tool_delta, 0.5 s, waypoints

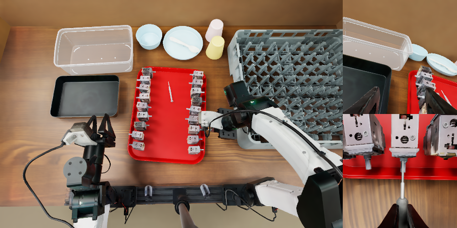R 159 707 170, -31 95 0, 8 3 100, 10. L -227 601 180, 2 9 100, 95 -30 1, 44. Camera 787, 0 95 31, 100 0 0

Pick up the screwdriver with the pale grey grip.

R532519432483535550490 L501505501499498498491
